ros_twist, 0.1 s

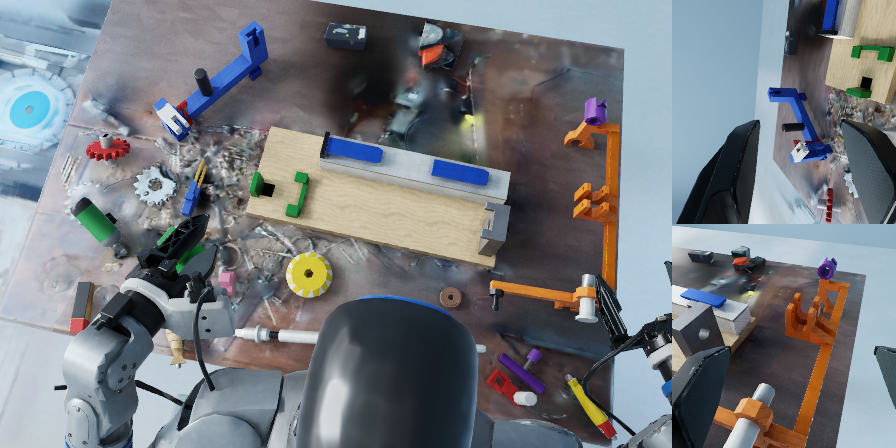R 231 -274 144, 89 37 -26, 38 -93 -2, 82. L 166 214 214, 88 -29 -38, -43 -12 -89, 45. Camera -1 41 859, 31 6 -95, 19 -98 0

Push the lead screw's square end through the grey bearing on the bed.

right_twist: {linear: {x: 0.000, y: 0.000, z: 0.000}, angular: {x: 0.00, y: 0.00, z: 0.00}}
right_gripper: {position: 0.082}
left_twist: {linear: {x: 0.008, y: -0.049, z: -0.013}, angular: {x: 0.50, y: -0.32, z: -0.48}}
left_gripper: {position: 0.044}
